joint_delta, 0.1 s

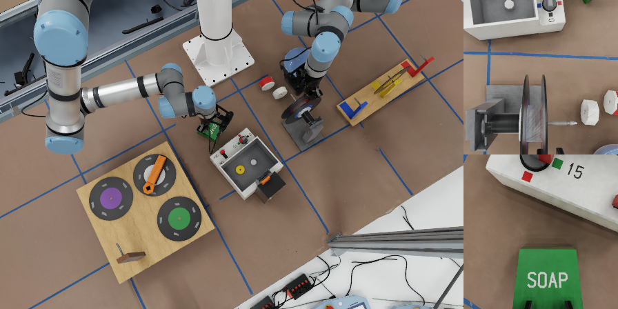R joints 27 -73 119 -95 111 38, 308 -218 86, -5 -3 -100, 53 -85 0, 36. L joints -42 -134 -114 -60 -118 30, 444 140 265, 2 0 -100, -100 -3 -2, 16. Camera 787 -377 1445, -22 13 -97, 50 86 0

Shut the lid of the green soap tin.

R463456479596456535501 L497499502499497504501
